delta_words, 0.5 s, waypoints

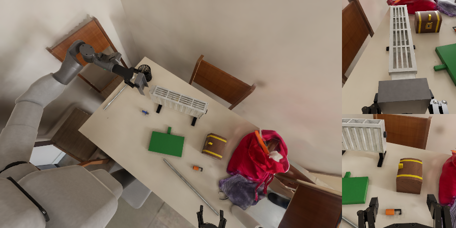R 163 605 -237, 20 29 94, 98 -3 -20, 72. L -165 615 353, 86 42 -30, -33 1 -94, 63. Camera 871, 0 96 27, 100 0 0

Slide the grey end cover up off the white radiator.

L left 39 down 32 away 39 ccw 6 close 41
